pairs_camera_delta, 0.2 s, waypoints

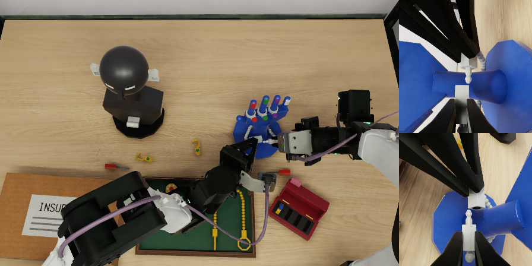R 185 19 860, -77 2 64, -11 -99 -10, 11. L 124 27 859, 60 -64 49, 3 62 78, 11. Camera 871, 1 -40 -92

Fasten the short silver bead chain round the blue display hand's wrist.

R: position x=+1 y=-8 z=-1 rotation rx=+0.2 ry=+1.8 rz=+0.9 grip=-11 | L: position x=+0 y=+0 z=+0 rotation rx=+0.4 ry=-0.2 rz=-0.1 grip=-11
